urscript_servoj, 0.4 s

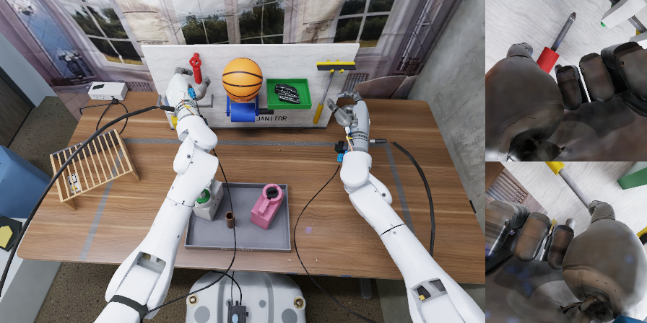R joints -30 -37 -34 -81 21 -8 -34, 772 -276 229, 79 53 -29, -55 83 3, 30, tips -57 -139 235, -54 -177 236, -27 -138 139, -6 -140 136, 14 -147 129. L joints 25 1 22 -88 23 51 22, 795 153 292, 79 -34 -50, 40 92 0, 44, tips -64 129 238, -63 184 239, -27 136 142, -7 138 139, 12 145 130. Camera 152 3 853, 52 1 -85, 2 -100 -1
servoj([-0.5197, -0.6453, -0.5992, -1.4073, 0.3637, -0.1344, -0.5890]) # right
rq_move(175) # right
set_thumb([-0.057, -0.139, 0.235]) # right
set_index([-0.054, -0.177, 0.236]) # right
set_middle([-0.027, -0.138, 0.139]) # right
set_ring([-0.006, -0.140, 0.136]) # right
set_little([0.014, -0.147, 0.129]) # right
servoj([0.4342, 0.0139, 0.3820, -1.5344, 0.4032, 0.8845, 0.3778]) # left
rq_move(136) # left
set_thumb([-0.064, 0.129, 0.238]) # left
set_index([-0.063, 0.184, 0.239]) # left
set_middle([-0.027, 0.136, 0.142]) # left
set_ring([-0.007, 0.138, 0.139]) # left
set_little([0.012, 0.145, 0.130]) # left

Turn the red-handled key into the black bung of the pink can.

rq_move(169) # right
servoj([0.4309, 0.0115, 0.3819, -1.5301, 0.4033, 0.8836, 0.3801]) # left
rq_move(255) # left
set_thumb([-0.058, 0.141, 0.235]) # left
set_index([-0.059, 0.173, 0.237]) # left
